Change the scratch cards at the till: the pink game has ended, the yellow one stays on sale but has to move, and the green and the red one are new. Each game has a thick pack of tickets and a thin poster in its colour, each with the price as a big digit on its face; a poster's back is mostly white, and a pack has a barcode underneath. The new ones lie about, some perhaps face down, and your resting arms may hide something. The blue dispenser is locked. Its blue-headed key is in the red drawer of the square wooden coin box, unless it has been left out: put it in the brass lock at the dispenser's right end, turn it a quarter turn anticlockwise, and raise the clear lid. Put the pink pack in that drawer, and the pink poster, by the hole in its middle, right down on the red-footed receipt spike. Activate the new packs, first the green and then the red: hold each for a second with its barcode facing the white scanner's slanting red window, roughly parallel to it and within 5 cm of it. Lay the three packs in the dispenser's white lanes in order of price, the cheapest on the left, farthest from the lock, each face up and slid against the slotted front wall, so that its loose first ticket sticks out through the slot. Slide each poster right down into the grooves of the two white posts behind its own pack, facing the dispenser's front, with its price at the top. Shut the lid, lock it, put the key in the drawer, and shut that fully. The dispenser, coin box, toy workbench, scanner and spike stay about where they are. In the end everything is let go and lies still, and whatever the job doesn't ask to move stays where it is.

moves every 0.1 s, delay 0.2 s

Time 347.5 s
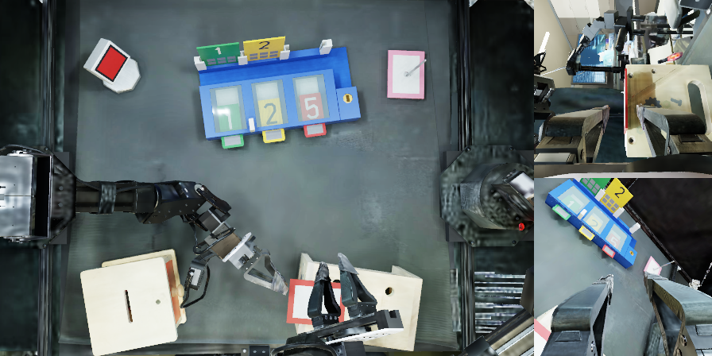C587 R530647230485542590566437541030 L517676209568500426499400499028

L506501493
L506502493
L506501493
L505501496
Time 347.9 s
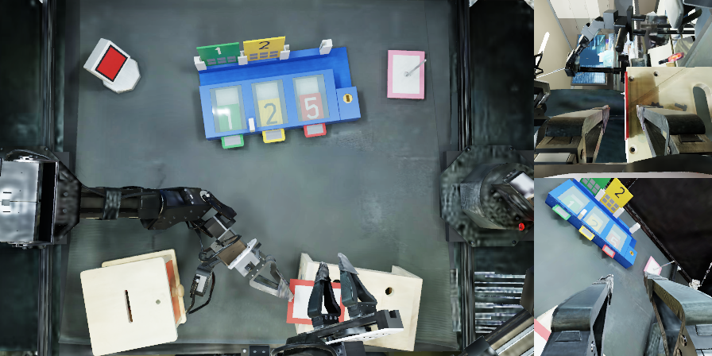C587 R530647230485542590566437541030 L519676207568500426499400499028

L504501496
L505501496
L503501496
L502501497
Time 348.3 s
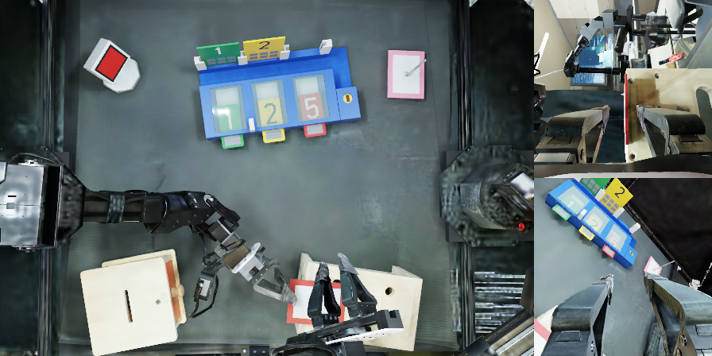C587 R530647230485542590566437541030 L521676206568500426499400499028

hold
hold
L501501500500500500472
L500501500500500500472
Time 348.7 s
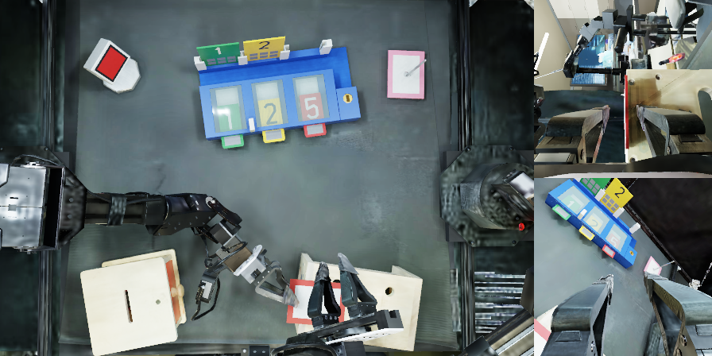C587 R530647230485542590566437541030 L521676205568500426499400499028

L500500500500500500485
hold
hold
hold
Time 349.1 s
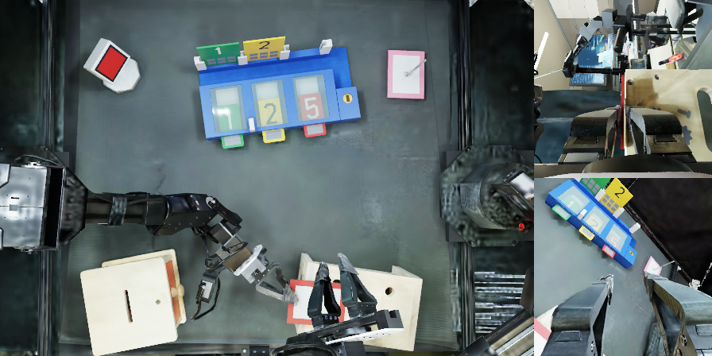C587 R530647230485542590566437541030 L521676205568500426499400499002

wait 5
L500496500
L500493500
L495484506
L491475512502501498498
L485475524505501495498
L483481536508501493498
L486489533507500494498
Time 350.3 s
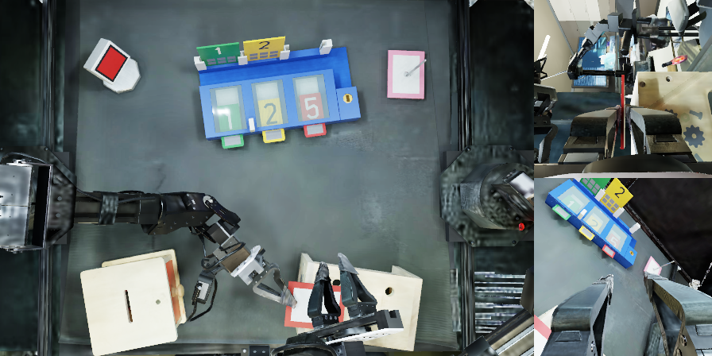C587 R530647230485542590566437541030 L518669209566501425496400496002

L486493534509501492499
L484497535511502490498
L485498533510502491499
L485498537510502490499
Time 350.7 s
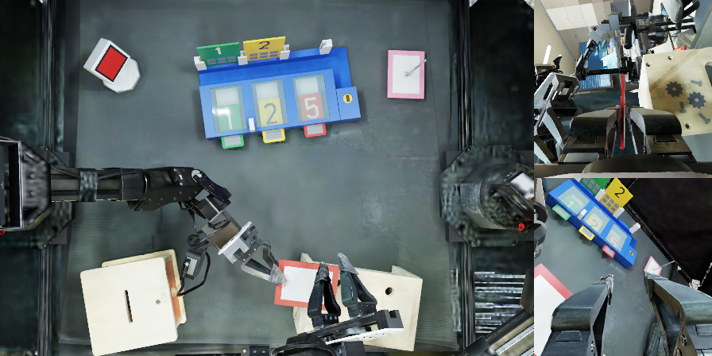C587 R530647230485542590566437541030 L514667218565502424487402487002

L483499537512503489499
L485500533511502491499
L485500535511502491499
L483499536512503490499
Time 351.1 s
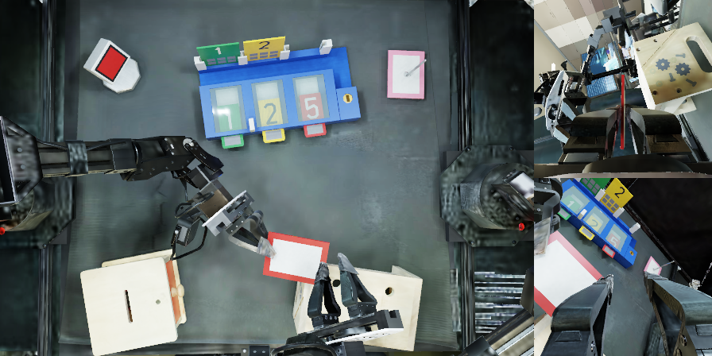C587 R530647230485542590566437541030 L509666232563505422474407473002

L485499533510502491499
L485498536511502490499
L485497535511503489499
L487497533511502490499
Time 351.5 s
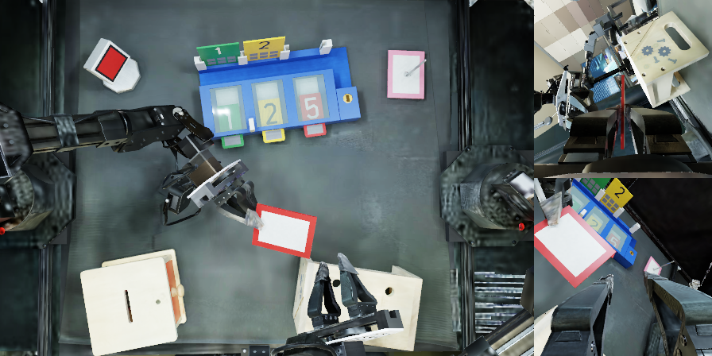C587 R530647230485542590566437541030 L505666241561508421465414464002

L489498531509501491499
L490498525508502492499
L492498521507501493499
L493499518506501495499
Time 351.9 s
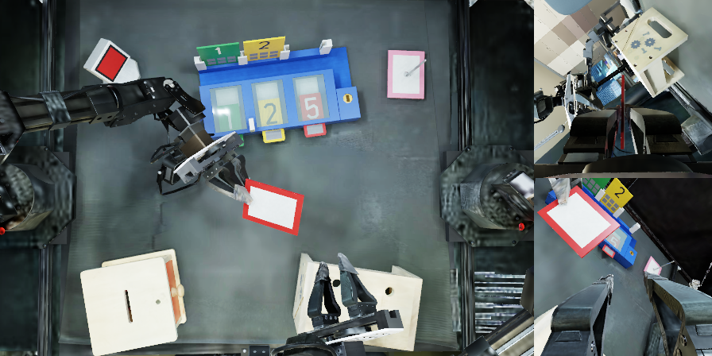C587 R530647230485542590566437541030 L501665251560510420454423456002

L494499515505501496499
L496499513504500496499
L496499512503500497499
L496499511503500497499
